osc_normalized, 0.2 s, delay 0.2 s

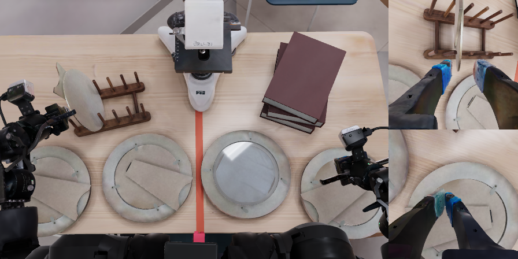R 236 -336 118, 45 14 -88, 30 -95 0, 0. L 343 317 191, 62 -16 -77, 19 -92 35, 24. Camera 7 3 998, 34 1 -94, -2 -100 -1

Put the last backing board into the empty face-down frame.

[0.002, -0.003, 0.002, 0.000, 0.000, 0.000, 1.00, 0.061, -0.016, -0.075, -0.009, 0.000, 0.001, 0.48]
